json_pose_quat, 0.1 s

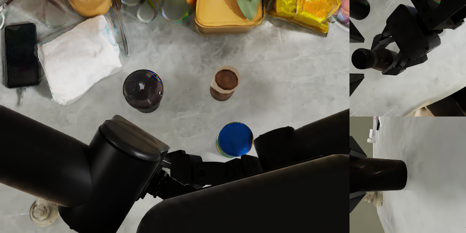R 192 96 73, 20 85 -49, -97 24 1, 44. L 202 104 164, 3 2 -100, -71 71 0, 46. Camera 161 42 899, 17 -4 -98, -24 -97 0
{"right": {"position": [0.192, 0.096, 0.073], "rotation": [0.394, -0.532, 0.680, 0.314], "gripper": 0.044}, "left": {"position": [0.202, 0.104, 0.164], "rotation": [0.019, -0.382, 0.924, 0.005], "gripper": 0.046}}

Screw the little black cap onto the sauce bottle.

{"right": {"position": [0.192, 0.096, 0.074], "rotation": [0.394, -0.532, 0.681, 0.313], "gripper": 0.000}, "left": {"position": [0.191, 0.095, 0.162], "rotation": [0.000, -0.505, 0.863, 0.000]}}
